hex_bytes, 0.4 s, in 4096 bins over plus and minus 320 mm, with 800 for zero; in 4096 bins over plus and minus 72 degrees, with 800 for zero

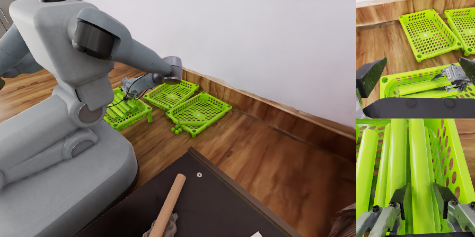R -385 751 1066, -40 75 53, 71 -11 69, 37. L -449 486 1097, 68 57 46, 56 1 -83, 101. Camera 866, 0 66 75, 100 0 0

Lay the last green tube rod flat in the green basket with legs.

89084A6E88028027FA95E800800800800800800000
